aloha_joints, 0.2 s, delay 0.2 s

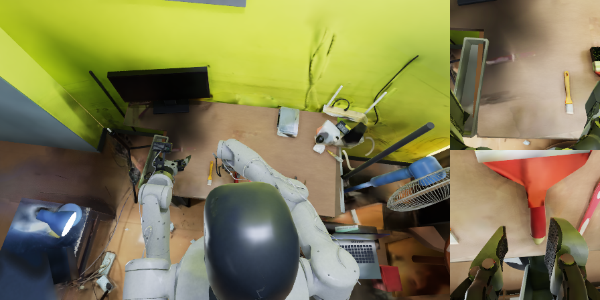R joints -26 -95 13 -37 -18 55 71, 429 -15 55, -11 -6 -99, -20 -98 8, 38. L joints 89 -85 -92 -126 78 -7 -63, 458 233 284, 81 -14 -57, -16 -99 2, 121. Camera 79 26 1359, 34 0 -94, -4 -100 -1
[1.555, -1.483, -1.612, -2.207, 1.358, -0.116, -1.099, 1.00, -0.452, -1.658, 0.232, -0.642, -0.314, 0.962, 1.241, 0.32]

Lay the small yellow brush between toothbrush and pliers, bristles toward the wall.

[1.555, -1.483, -1.612, -2.207, 1.358, -0.116, -1.099, 1.00, -0.601, -1.694, 0.504, -0.801, -0.710, 1.000, 1.223, 0.32]
